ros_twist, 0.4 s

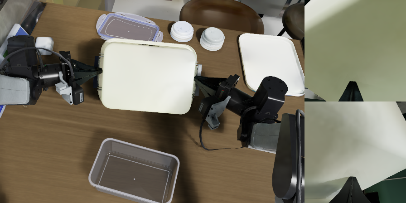R 497 -106 140, 47 88 -4, 18 -5 98, 0. L 483 162 129, 42 -90 -11, -32 -4 -95, 0. Camera 2 -3 719, 57 1 -82, 14 -99 8

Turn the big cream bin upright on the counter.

right_twist: {linear: {x: -0.093, y: 0.013, z: -0.071}, angular: {x: -0.08, y: -0.19, z: 0.09}}
right_gripper: {position: 0.000}
left_twist: {linear: {x: -0.078, y: 0.017, z: -0.067}, angular: {x: 0.07, y: -0.12, z: 0.03}}
left_gripper: {position: 0.000}
